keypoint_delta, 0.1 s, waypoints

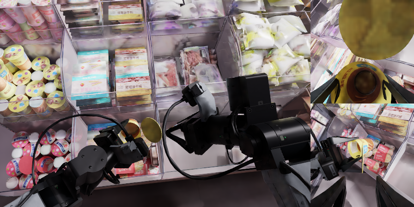R 56 481 168, -70 67 25, 66 46 59, 43. L -60 580 194, 51 38 77, 50 60 -62, 61. Camera 945, 1 90 44, 100 -1 0

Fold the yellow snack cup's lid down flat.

R497503501504503503498499498 L500500500496492508504504494
